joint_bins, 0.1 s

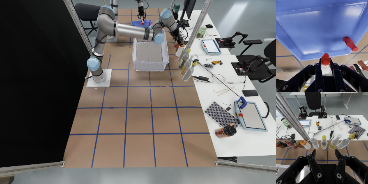R joints 92 -63 73 -140 -91 1, 823 -212 332, 64 0 -77, 1 -100 0, 75. L joints -38 -111 -103 -81 62 -34, 489 584 101, 14 -56 -82, 99 8 11, 31. Camera 436 -1116 995, -1 49 -87, 100 0 -1

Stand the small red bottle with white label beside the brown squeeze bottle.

128 128 128 128 128 128 219 120 125 130 142 126 144 1
